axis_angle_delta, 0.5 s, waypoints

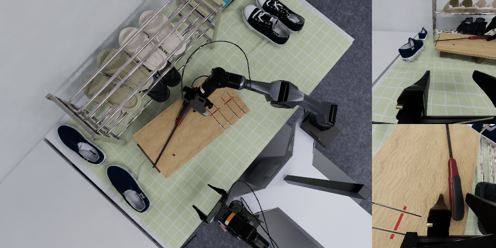R 473 64 115, 13 55 -83, 94 19 28, 53. L 172 316 124, 92 7 -39, 8 -100 0, 100. Camera 328 259 1358, 8 -10 -99, -75 -67 1

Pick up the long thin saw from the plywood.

right position: 0.2 0.2 -0.3; rotation: 0.24 0.62 -0.75 0.9; gripper: 2.4
